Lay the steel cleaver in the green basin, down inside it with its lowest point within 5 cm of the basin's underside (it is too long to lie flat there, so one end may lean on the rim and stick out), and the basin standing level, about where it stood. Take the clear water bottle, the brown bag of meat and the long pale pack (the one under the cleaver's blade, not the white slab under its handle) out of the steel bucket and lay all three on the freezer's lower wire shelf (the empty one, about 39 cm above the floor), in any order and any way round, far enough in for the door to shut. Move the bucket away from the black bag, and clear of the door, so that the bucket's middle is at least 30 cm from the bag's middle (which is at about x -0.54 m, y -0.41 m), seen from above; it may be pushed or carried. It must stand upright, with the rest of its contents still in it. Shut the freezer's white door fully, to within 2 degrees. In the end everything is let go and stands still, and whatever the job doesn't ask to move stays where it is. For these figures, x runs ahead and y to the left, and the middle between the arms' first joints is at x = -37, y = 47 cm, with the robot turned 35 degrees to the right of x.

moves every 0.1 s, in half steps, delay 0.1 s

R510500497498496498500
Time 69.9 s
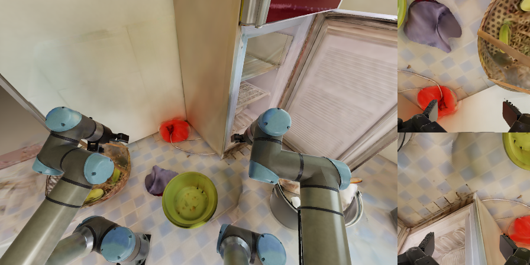C546 R552631362503585552400502503088 L400635369500588548400499501088

R522502495494492496500
R549502487488480491486
R569502482483472489486
R601502475475460483473
R619504470471454481486
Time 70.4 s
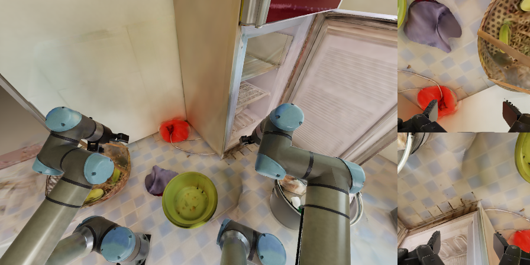C546 R562631359502589545401507489074 L400635369500588548400499501088

R636504465465446480479
R642506463463442482492
R644504463461438486491
R644506463461438490500
R644506463460438494500
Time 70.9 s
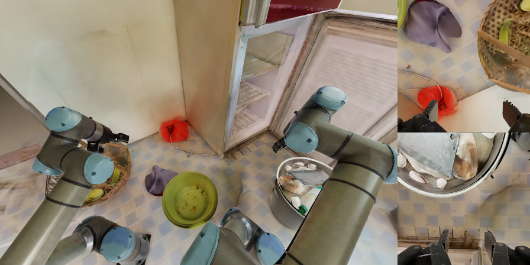C546 R592632351500598519417511446051 L400635369500588548400499501088

R644506463460438496500
R644506463460438500500
R644504463462438504500
R644506463462438508500
R644508463463438512500
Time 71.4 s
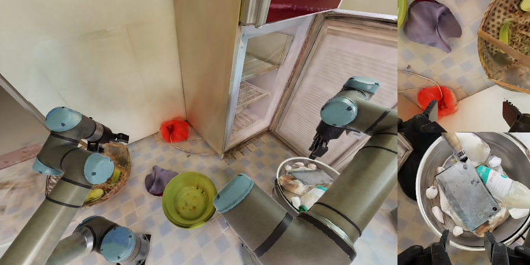C546 R624634343499599488453489413051 L400635369500588548400499501088

R640512463465442514500
R636514465469448516500
R615516470475458513500
R595516475481466511500
R561512483488480507500
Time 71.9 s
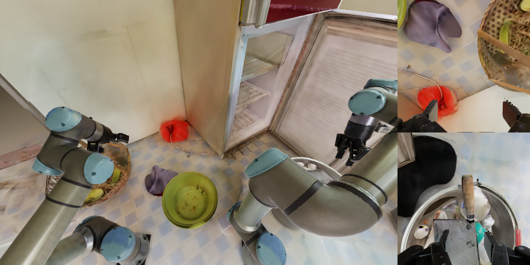C546 R654636335499593463493464407051 L400635369500588548400499501088

R546508490494488504500
R520504497
R510502499
hold
hold
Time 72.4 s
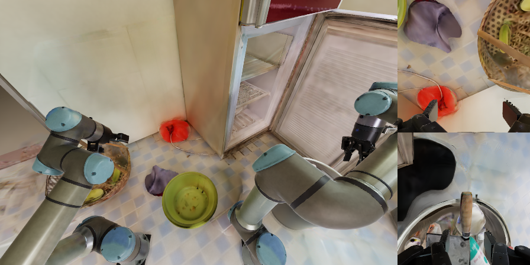C546 R661638333500592460501460408051 L400635369500588548400499501088

R500508496
R500516492
R497536482
R497550476
R496568466
R496576464
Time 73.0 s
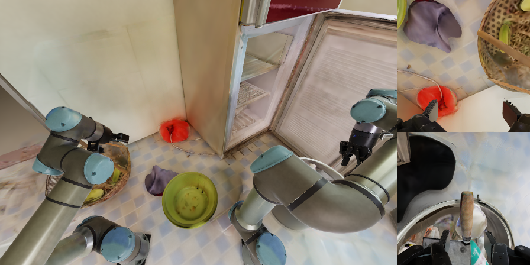C546 R661645330500592460501460408051 L400635369500588548400499501088

R496574464
R496568470
R499550476
R499538482
R499520488
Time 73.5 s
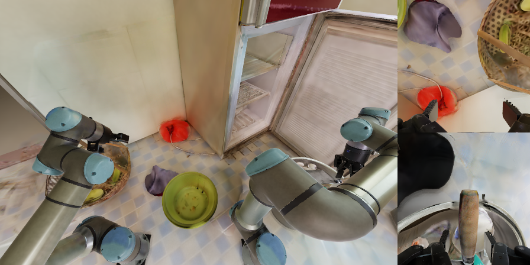C546 R660660324500592460501460408051 L400635369500588548400499501088

R500512494
R500504496500502500460
R500502498500502502460
R500500498500500502460
R500500500500500500466
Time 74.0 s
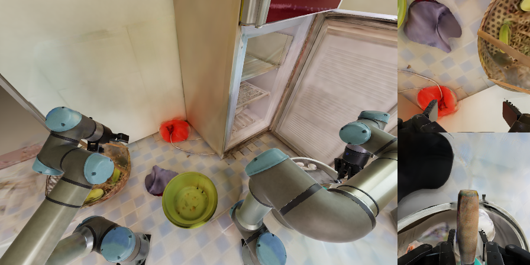C546 R660662322499592460501460408027 L400635369500588548400499501088

R500500500500500500480
R498496500500500500482
R498498500500500500482
R498496500500500500482
hold
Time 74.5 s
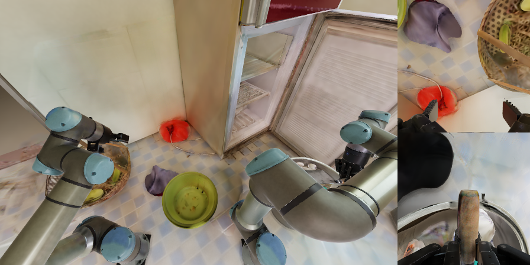C546 R660661322499592460501460408018 L400635369500588548400499501088

hold
R500492504
R500488506
R500472508
R501462510
R497432512
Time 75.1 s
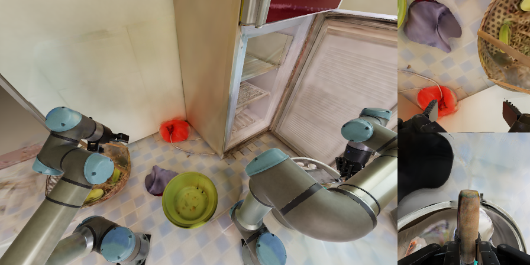C546 R660658323499592460501460408018 L400635369500588548400499501088

R495416512
R478398507502500498490
R462398502504502498490
R432408496508504496490
R413420492510504493490
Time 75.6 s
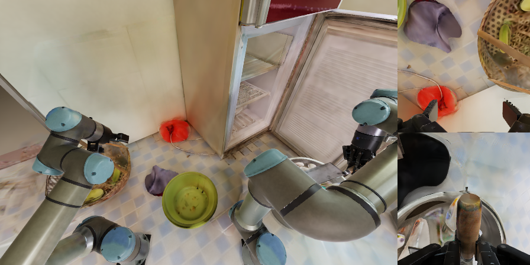C546 R655638325500592461500461408018 L400635369500588548400499501088

R385446488512506491490
R369464485512506491490
R357488483514508491490
R357496483514506491490
R355506483516506491490
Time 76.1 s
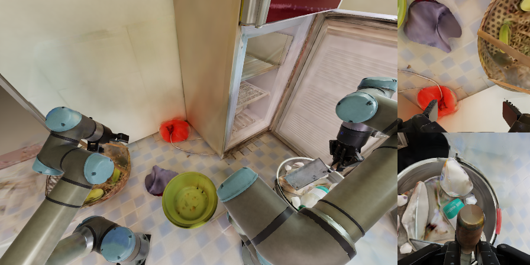C546 R628628322505595470493470405018 L400635369500588548400499501088

R355508485516506491490
R353512484516508491490
R353510484516508493490
R353514484516508493490
R357518485516508493486
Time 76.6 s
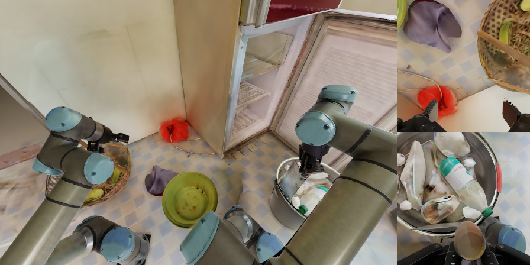C546 R596629319510598482486483402011 L400635369500588548400499501088

R359530485516508491493
R363538483516506493500
R365552485516506493500
R500500500500500500500
R500500500500500500500
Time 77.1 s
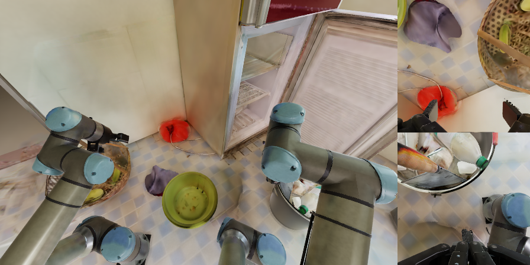C546 R566636315515599493481496402000 L400635369500588548400499501088

R522488501
R460516494
hold
hold
hold
R504500504498498496514
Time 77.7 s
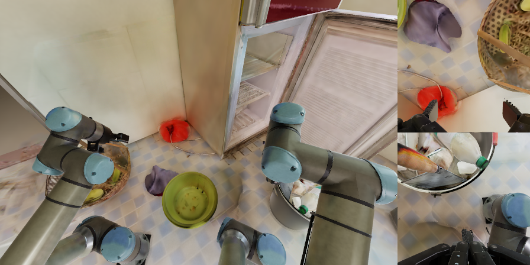C546 R567635315515599492481495402000 L400635369500588548400499501088

R508498508495494490512
R519492519491486476529
R525486525486480469517
R536480538480474455534
R542476542473470447522
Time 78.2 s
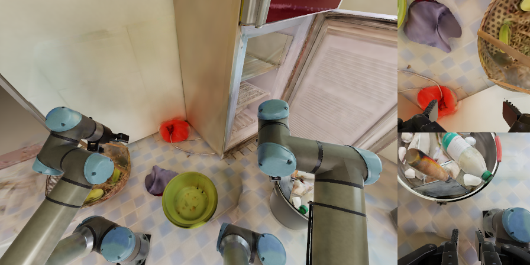C546 R571634319530595488489491401028 L400635369500588548400499501088

R547474550469468440520
R547472548467468440509
R540476542469474450500
R532480534474478457500
R521486523483488473500
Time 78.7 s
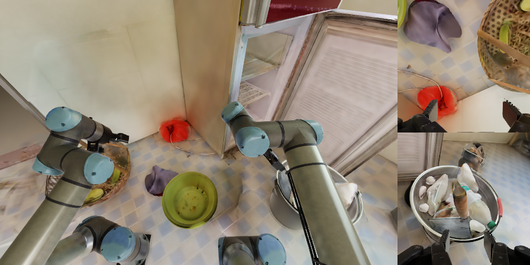C546 R580628329570569480503469405050 L400635369500588548400499501088

R515492517487490481500
R508498508494496492500
R502498504
hold
hold
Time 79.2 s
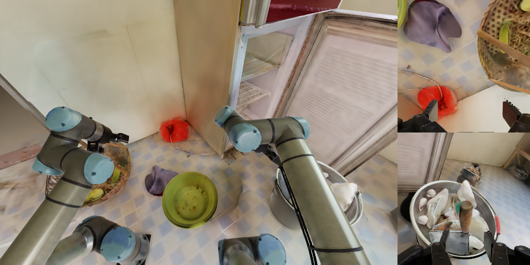C546 R583627331578559479505462408050 L400635369500588548400499501088

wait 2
R508506498
R514510497
R532522492
R542530490
R559542483498498498500
R565546481
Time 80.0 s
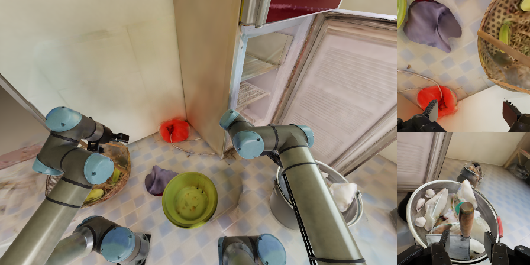C546 R589631330578559480505462408050 L400635369500588548400499501088

R563546481
R555540485
R542530490
R532522490
R518514493
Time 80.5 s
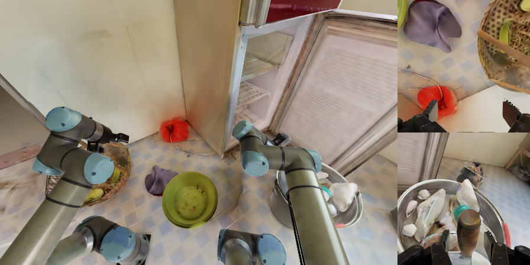C546 R601639327579558480505461408050 L400635369500588548400499501088

R512510495
R506504500500500500460
R502500500500500500460
R500498500500500500460
R500498498500500500466
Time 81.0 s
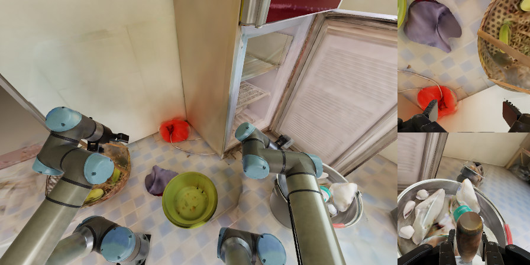C546 R603641326579559480505461408027 L400635369500588548400499501088

R500498500500500500481
R500498500500500500481
R500498500500500500481
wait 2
R500496500
R502494500
R502482500
R502474500
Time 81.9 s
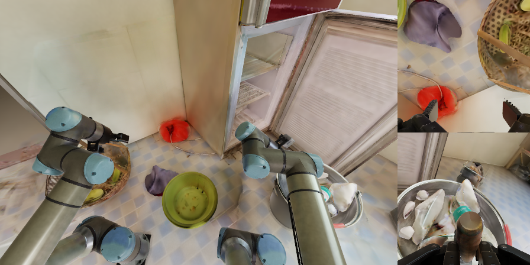C546 R603640326578559480505461408020 L400635369500588548400499501088

R502452500
R504440500
R506416500
R504406498
R496392496502500502490
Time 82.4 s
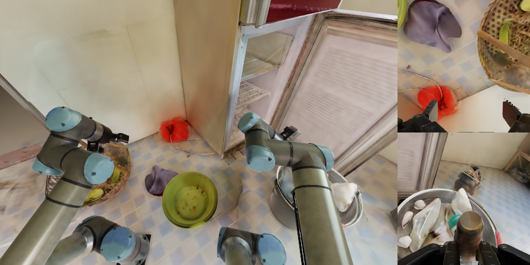C546 R603627326578559480505461408020 L400635369500588548400499501088

R486390497
R462406494508502508490
R441426491513504511490
R411464485521508519490
R393486481525508523490
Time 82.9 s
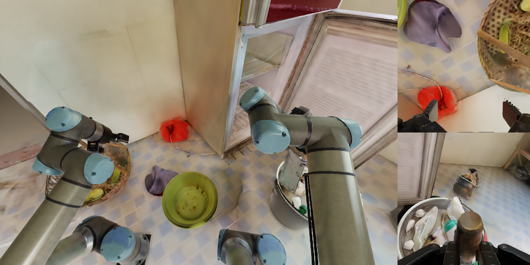C546 R596606324575564482506467406020 L400635369500588548400499501088

R379528480530510529490
R377550480530510533490
R379578480530512535490
R383588480530512537490
R387598480528514539490
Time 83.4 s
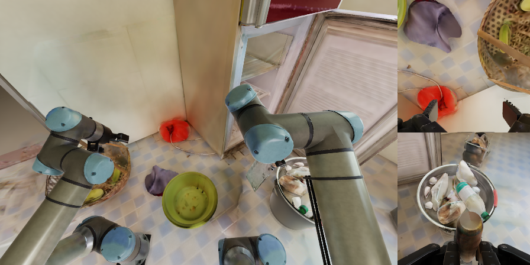C546 R569614320557582494502491400020 L400635369500588548400499501088

R389600480528514539490
R389602480526516539490
R389602480526516541490
R389602482524516543490
R389600482522516541490
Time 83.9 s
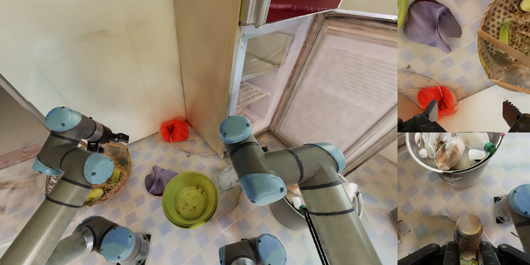C546 R544637316529595508490511401020 L400635369500588548400499501088

R389600482520516539490
R389600480518516539490
R391602480516516539490
R393604479514516537490
R403604483510514532490
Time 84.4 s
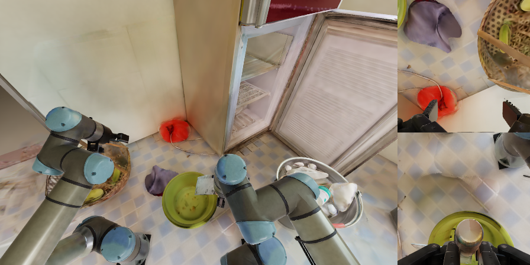C546 R519659312500598521473520406020 L400635369500588548400499501088

R411606483507510526490
R433592487505506518490
R447582489505504512490
R470556494502504506490
R480544495
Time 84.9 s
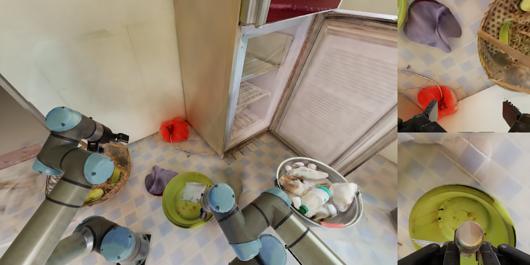C546 R503680309486595527463520409019 L400635369500588548400499501088

R492520498
R496510498
hold
hold
hold
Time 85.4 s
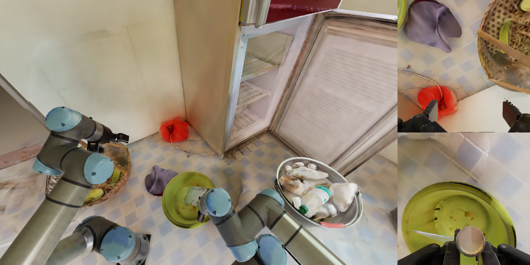C546 R501683308486595527462520410019 L400635369500588548400499501088

hold
R498512500502496504490
R498522500504494508490
R496548500509490516490
R496564502513488521490
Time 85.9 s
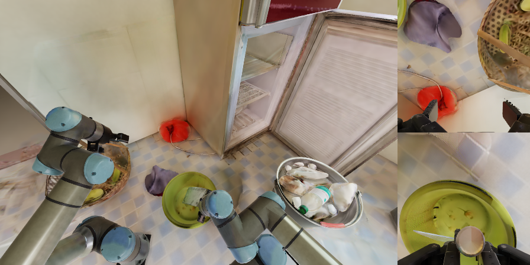C546 R501686308482594528464521409019 L400635369500588548400499501088

R496584502513486521490
R496590502513486519490
R496584500507492512490
R498574500504496508490
R498550500
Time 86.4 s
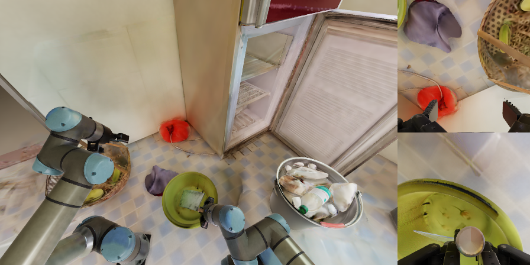C546 R500704309467588534469524408019 L400635369500588548400499501088

R500540500
R500520500
R500514498
R500504500
hold
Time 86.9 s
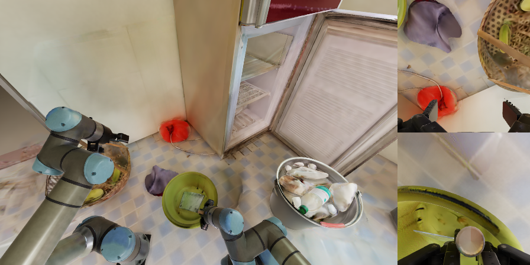C546 R500710309466588534469524408019 L400635369500588548400499501088

hold
hold
hold
R500500500500500500525
R500500500500500500525
R500500500500500500525
